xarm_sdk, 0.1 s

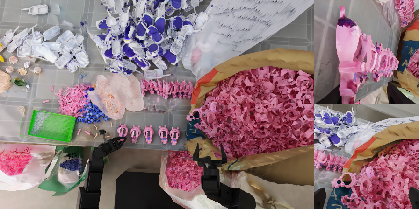R 429 -228 339, 96 -1 -28, 8 -96 28, 99. L 433 202 51, 49 -73 -48, 16 -47 87, 50. Camera 449 9 1509, 13 1 -99, 5 -100 0
right.set_servo_cartesian([429.0, -227.6, 339.3, 135.5, -66.6, 46.6])
right.set_gripper_position(841)
left.set_servo_cartesian([433.5, 201.9, 51.4, 119.2, -6.4, 30.3])
left.set_gripper_position(429)

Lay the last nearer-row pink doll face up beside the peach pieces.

right.set_gripper_position(840)
left.set_servo_cartesian([432.9, 202.2, 48.9, 120.1, -6.8, 29.8])
left.set_gripper_position(441)
